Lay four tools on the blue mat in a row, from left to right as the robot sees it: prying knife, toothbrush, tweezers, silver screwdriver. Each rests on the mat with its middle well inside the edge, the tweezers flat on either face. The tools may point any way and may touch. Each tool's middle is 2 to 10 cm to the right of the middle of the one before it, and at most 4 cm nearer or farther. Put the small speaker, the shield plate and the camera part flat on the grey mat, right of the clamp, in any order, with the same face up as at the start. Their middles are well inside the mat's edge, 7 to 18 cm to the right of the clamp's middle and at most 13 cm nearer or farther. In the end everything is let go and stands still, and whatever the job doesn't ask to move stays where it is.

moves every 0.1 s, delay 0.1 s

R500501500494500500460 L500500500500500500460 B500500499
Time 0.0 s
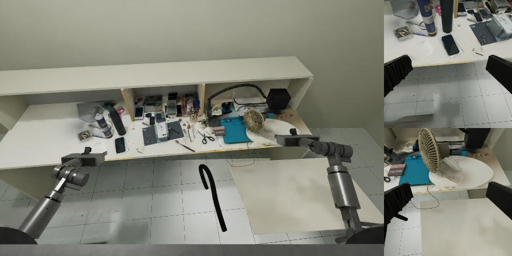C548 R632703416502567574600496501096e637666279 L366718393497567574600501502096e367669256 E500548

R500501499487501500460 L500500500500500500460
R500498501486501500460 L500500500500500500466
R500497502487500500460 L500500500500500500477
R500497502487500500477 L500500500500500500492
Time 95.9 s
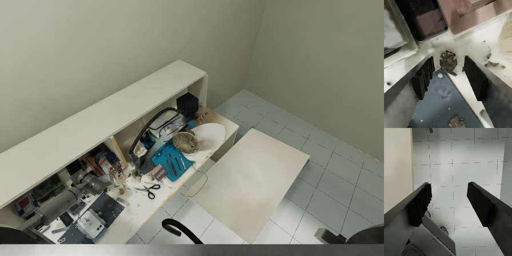C549 R654749286524594525572500431046e666641202 L361774365489597524591500541038e358667274 E500548

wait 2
L500505500e502500502
L500512500e504500506
L500512500e504500506
L500505500e502500503
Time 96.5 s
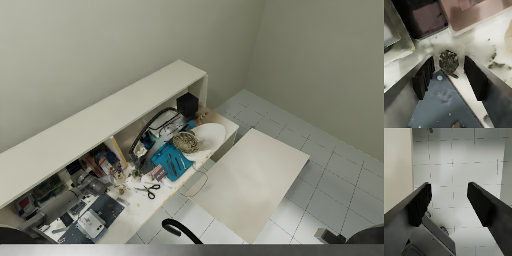C549 R654749286524594525572500431046e666641202 L361777365489597524591500541038e359667275 E500548

hold
hold
hold
hold
L500500501500500500483
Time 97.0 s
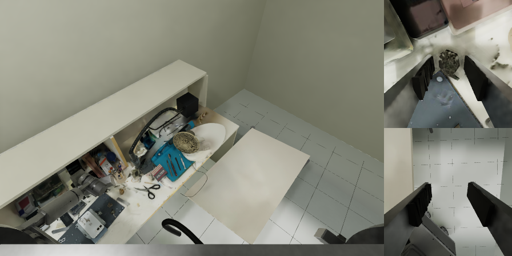C549 R654749286524594525572500431046e666641202 L361778365489597524591500541038e359667275 E500548

L500500500500500500483
L500500500500500500494
L500501500500500500494
L500501500500500500494
L500498500500500500505
L500495500
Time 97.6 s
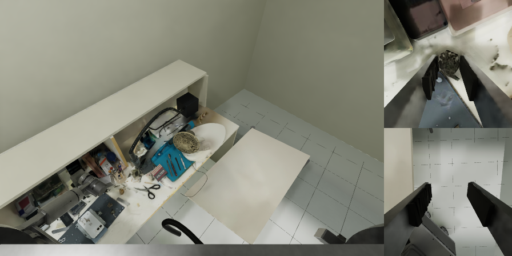C549 R654749286524594525572500431046e666641202 L361778365489597524591500541026e359667275 E500548

L501493499
L501492498
L500495499
hold
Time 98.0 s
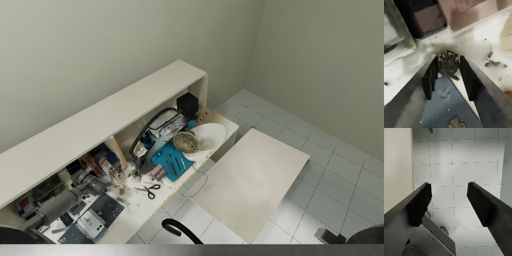C549 R654749286524594525572500431046e666641202 L362775364489597524591500541026e358667274 E500548

hold
hold
L501500495
L502500490
L503501489
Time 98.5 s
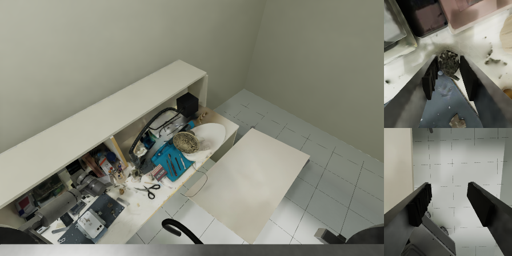C549 R654749286524594525572500431046e666641202 L362775363489597524591500541026e358667272 E500548

L503501489
L502500488
L502500488
L503500489
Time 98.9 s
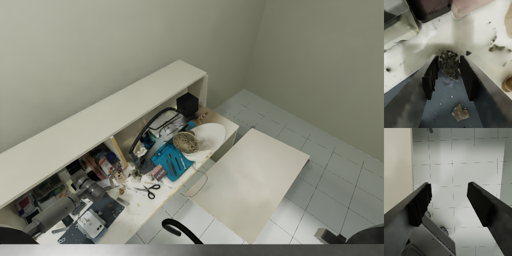C549 R654749286524594525572500431046e666641202 L363775359489597524591500541026e357668268 E500548

L503500489
L502501488
L502501488
L503500489
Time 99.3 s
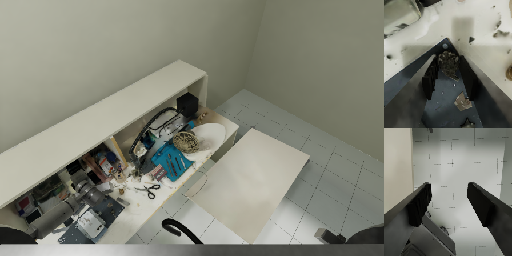C549 R654749286524594525572500431046e666641202 L364775353489597524591500541026e356668263 E500548

L503500489
L501503492
L500506496
L500505499
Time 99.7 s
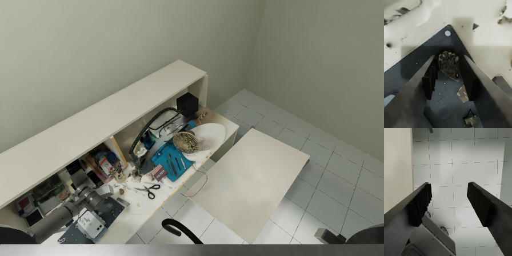C549 R654749286524594525572500431046e666641202 L365775350489597524591500541026e356668259 E500548

L501504500
L501503500500500500514
L500501500500500500510
hold
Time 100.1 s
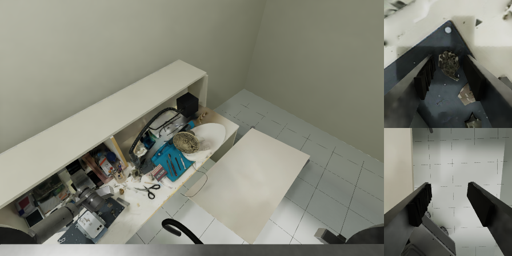C549 R654749286524594525572500431046e666641202 L365777349489597524591500541037e357669260 E500548

hold
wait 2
L500497500
L500495500
L500492500
